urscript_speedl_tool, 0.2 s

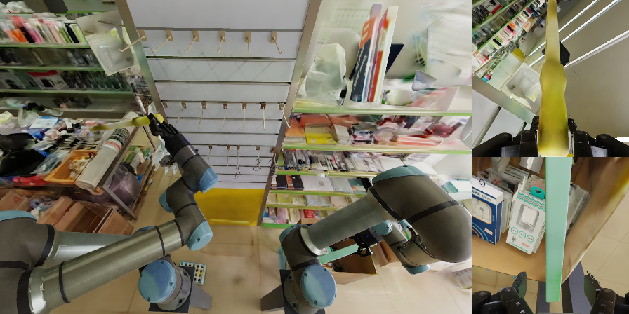R 634 1082 289, -45 88 -13, 28 0 -96, 70. L -290 385 533, -66 -34 67, -29 -71 -64, 33. Camera 2110, 0 74 67, 100 0 0

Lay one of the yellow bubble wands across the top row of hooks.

speedl(in_tool([0.000, 0.000, 0.000, 0.00, 0.00, 0.00]), a=5) # right
rq_move(51) # right
speedl(in_tool([-0.275, 0.062, -0.109, -0.21, -0.13, 0.14]), a=5) # left
rq_move(255) # left
